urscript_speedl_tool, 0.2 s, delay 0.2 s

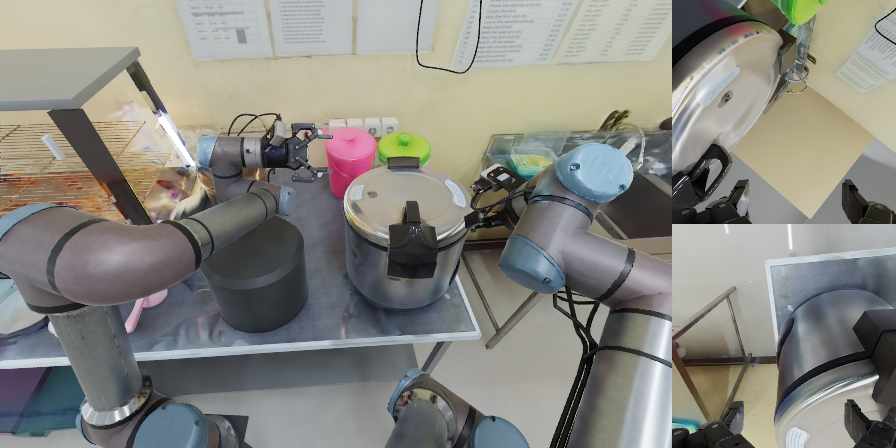R 350 488 459, 9 86 51, -100 8 4, 87. L -12 428 658, 99 9 10, 1 -79 62, 80. Camera 916, 0 72 69, 100 0 0

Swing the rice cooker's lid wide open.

speedl(in_tool([-0.079, 0.207, -0.094, -0.07, -0.63, 0.17]), a=5) # right
rq_move(1) # right
speedl(in_tool([0.000, 0.000, 0.000, 0.00, 0.00, 0.00]), a=5) # left
rq_move(23) # left
